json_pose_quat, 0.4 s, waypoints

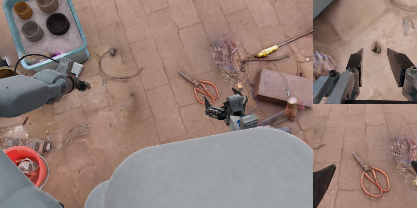R 306 -220 232, 81 10 -58, 13 -99 1, 101. L 480 274 59, 28 -16 -95, -49 -87 0, 33. Camera 98 35 1189, 21 -4 -98, -17 -98 0
{"right": {"position": [0.306, -0.220, 0.232], "rotation": [0.024, -0.886, -0.059, -0.459], "gripper": 0.101}, "left": {"position": [0.480, 0.274, 0.059], "rotation": [0.041, 0.955, -0.248, 0.156], "gripper": 0.033}}

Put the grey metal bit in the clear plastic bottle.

{"left": {"position": [0.476, 0.271, 0.014], "rotation": [0.046, 0.949, -0.264, 0.164], "gripper": 0.034}}
